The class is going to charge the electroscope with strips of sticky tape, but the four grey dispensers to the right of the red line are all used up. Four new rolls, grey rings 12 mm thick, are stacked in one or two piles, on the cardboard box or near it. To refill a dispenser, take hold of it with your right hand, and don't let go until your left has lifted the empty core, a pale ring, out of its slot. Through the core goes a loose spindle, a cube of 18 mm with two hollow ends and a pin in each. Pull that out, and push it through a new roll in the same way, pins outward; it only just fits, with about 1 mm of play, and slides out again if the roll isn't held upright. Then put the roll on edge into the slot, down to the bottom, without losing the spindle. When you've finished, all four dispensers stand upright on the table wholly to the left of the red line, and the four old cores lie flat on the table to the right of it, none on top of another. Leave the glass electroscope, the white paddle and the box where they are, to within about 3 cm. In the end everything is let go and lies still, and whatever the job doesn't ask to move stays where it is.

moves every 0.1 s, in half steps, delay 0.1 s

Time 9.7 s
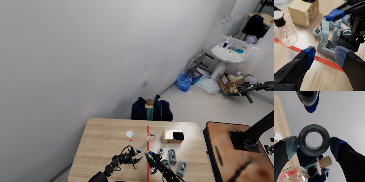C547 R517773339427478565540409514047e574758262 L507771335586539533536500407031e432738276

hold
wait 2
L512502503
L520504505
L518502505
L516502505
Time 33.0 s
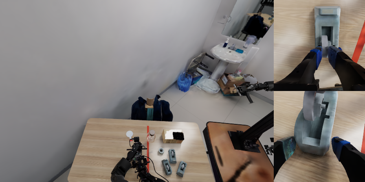C547 R499819345479556580597500526054e546760275 L498803352497598519600502505009e466753299

L502478498518502501492
L498486496512502501492
R500500500500500500520 L498494496e507512482
R500500500500500500520 Le511510487
R500498502500500500517 L506502496
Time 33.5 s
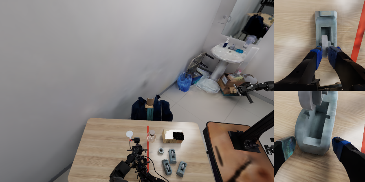C547 R499819345479557579597500525063e546760276 L497799351496596529600503504009e464755295

R498494504 L510500497
R498494502 L508498500
R496494502 L506498500
R496496502 L504498502
R500494498504494502500
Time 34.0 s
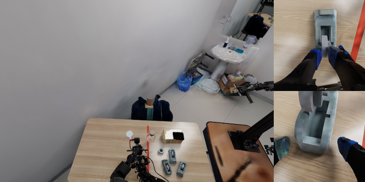C547 R499819345479557579597501525072e547760275 L498799351497596529600502504009e465756294

R502490496506490502500
R505482490512482499500 L500500500502502500492
R507476484516474499500 L500500500504504500492e513512481
R507472478518468501500 L500498498508506500492e512516471
R509472475518466499500 L506498492510508495492
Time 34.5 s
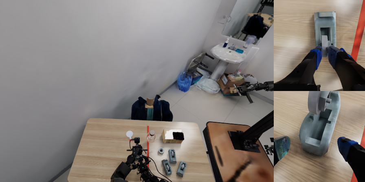C547 R499814344467550580592499539072e554761274 L498799352497595531600502502009e466757292

R511470475520466499500 L507498488516512497492
R513468477522468501500 L503494490520514499492
R531460482524470501500 L501494488518518499492e491512454
R547454485524472499500 L501492488516522499492e491510454
R538470494516484497500 L499498490510512497492
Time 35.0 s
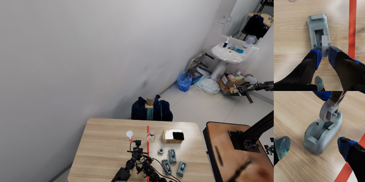C547 R503805339445534576578490561072e569759272 L500796350505589545599500489009e465759285

R538470496516488499500 L503496488508512498492
R542456496520484503500 L501490490508514500492
R552456497520484501500 L502488492508516500492
R558458499520484497500 L504486492510518499492
R554448497526482501500 L505482490510522499492
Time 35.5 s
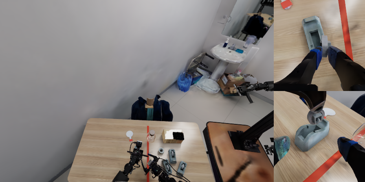C547 R514796338435522572570480569072e581754271 L502794348514585550597499476009e462760280

R542462500520488499500 L503488490506518500492
R524474501516488497490 L506484492506516500492
R510472497518484499490 L509478489506520500492
R502472498522484501482 L515470487506522498492
R500480498520486499487 L513466485506522500492
